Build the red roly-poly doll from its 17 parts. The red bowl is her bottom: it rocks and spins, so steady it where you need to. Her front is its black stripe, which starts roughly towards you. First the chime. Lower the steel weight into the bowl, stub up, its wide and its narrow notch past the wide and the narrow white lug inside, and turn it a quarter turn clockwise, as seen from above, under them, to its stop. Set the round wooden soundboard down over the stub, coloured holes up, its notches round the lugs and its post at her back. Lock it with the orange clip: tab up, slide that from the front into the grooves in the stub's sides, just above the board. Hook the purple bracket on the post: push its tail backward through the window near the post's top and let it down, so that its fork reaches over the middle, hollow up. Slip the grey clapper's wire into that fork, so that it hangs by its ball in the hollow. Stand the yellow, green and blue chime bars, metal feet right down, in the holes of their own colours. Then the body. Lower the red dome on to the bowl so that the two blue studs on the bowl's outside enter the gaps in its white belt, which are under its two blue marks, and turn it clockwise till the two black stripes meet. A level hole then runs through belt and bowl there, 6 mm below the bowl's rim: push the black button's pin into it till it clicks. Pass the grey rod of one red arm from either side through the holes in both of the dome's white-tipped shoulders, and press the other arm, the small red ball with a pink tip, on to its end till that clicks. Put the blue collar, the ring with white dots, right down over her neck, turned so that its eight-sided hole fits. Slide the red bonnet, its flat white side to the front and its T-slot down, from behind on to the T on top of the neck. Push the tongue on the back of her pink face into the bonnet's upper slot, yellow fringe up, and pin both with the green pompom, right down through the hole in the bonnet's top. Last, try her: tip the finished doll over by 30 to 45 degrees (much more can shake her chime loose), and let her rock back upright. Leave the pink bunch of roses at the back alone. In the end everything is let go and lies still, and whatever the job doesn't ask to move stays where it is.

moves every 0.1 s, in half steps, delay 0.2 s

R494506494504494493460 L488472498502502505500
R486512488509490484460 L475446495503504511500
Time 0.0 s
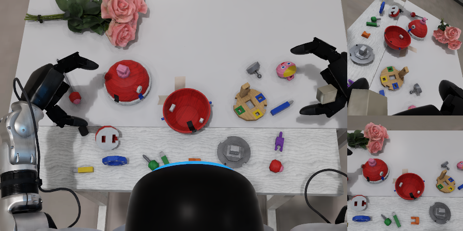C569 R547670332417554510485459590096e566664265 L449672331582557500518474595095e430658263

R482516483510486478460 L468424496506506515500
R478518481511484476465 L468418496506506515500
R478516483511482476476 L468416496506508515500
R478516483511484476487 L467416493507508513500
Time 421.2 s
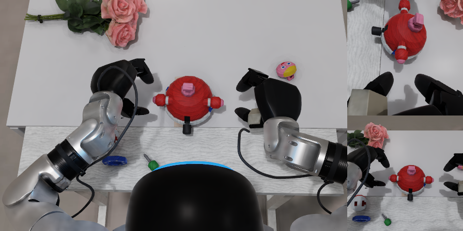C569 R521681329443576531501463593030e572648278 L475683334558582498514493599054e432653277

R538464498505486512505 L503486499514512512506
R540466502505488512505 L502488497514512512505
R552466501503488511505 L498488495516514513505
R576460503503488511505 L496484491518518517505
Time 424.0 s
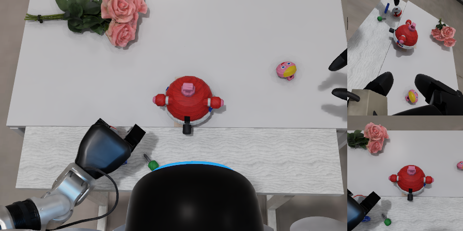C569 R561660328418556511484458589030e581633265 L461687308507592539583473550060e418638260

R500500500500500500505 L492520482506508510500
L495520481506508510500
L493520480506508510500
L495520481505508507500
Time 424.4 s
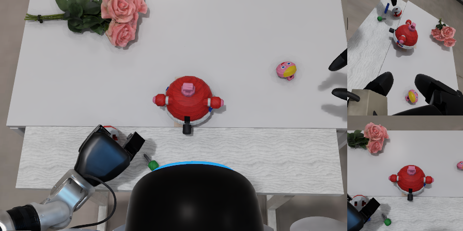C569 R561660328418556512484458589030e581633265 L460690307504590543586475544060e418638259

L495516484502506505500
L498512487
L499508490
L499508490
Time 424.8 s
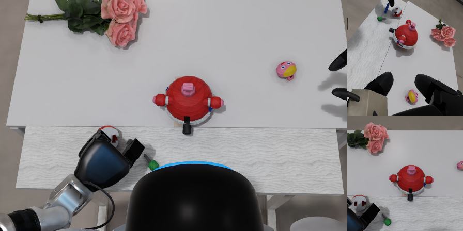C569 R561660328418556512484458589030e581633265 L459691305502589546589477540060e418639258

L499508490
L499506490
L500506491
L500504496
hold
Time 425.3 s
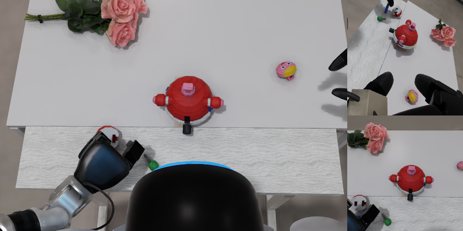C569 R561660328418556512484458589030e581633265 L459692304502589546589478540060e418639258

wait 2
L497506494510508508500
L493514487518518517500
L492522482523524524500
L492524482525526525500
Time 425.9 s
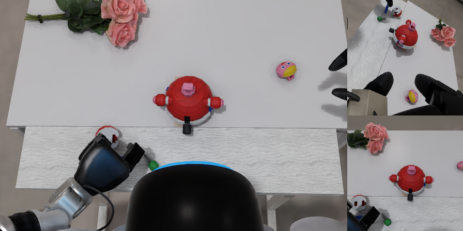C569 R561660328418556512484458589030e581633265 L459693303501588548590479537060e418640257

L490530485525526525500
L490532490523524524500
L492526493515518518500
L494522499513514514500
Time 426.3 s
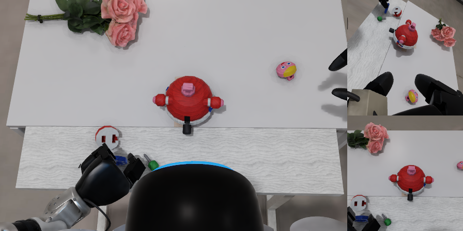C569 R561660328418556512484458589030e581633265 L457697301497580560597488521060e419643256

L494520503509512512500
L495518509509510512500
L493516508508508511500
L496516507507508508500
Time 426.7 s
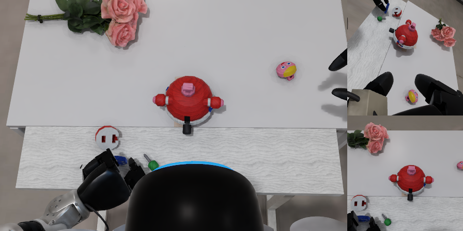C569 R561660328418556512484458589030e581633265 L457701301496575567599495512060e421646257

L497514510507506508500
L496512511505506507500
L496508507504504505500
L496506503
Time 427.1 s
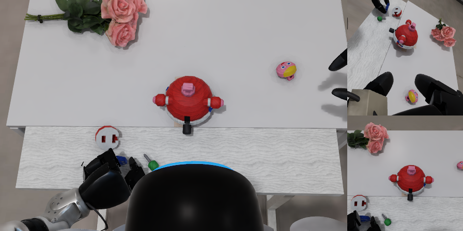C569 R561660328418556512484458589030e581633265 L456704303496571570600499507060e422648257

hold
hold
hold
hold
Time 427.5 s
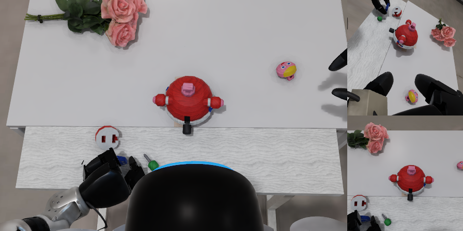C569 R561660328418556512484458589030e581633265 L456704303496570571600501505060e422649258

L500500500500500500460
L500500500500500500460
L500500500500500500460
L500500500500500500460
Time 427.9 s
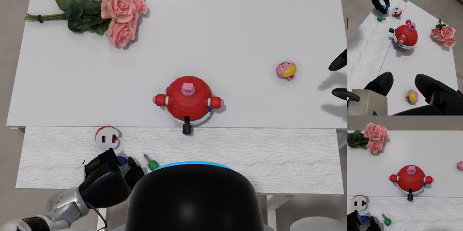C569 R561660328418556512484458589030e581633265 L456705303496570571600501505051e422649258

L500500500500500500460
L500500500500500500460
hold
hold
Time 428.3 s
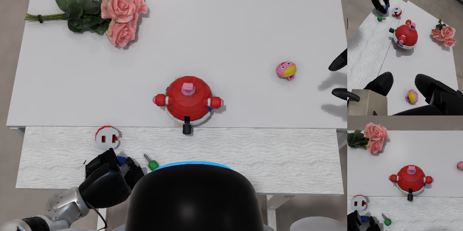C569 R561660328418556512484458589030e581633265 L456705303496570571600501505048e422649258

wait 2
L500492500490490490490
L502486501480482482490
L504480505473476474490
L508478507472476473490
L511476509472474473490
L516474513472474473490
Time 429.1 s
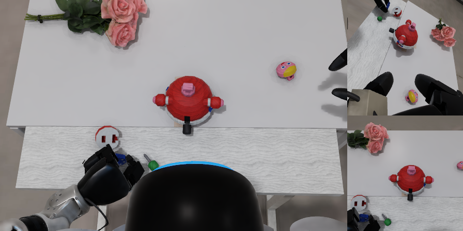C569 R561660328418556512484458589030e581633265 L456702303497577563599492514048e421647258

L523470520473474471490
L528468525474476472490
L535464527474476472490
L540460531474476472490
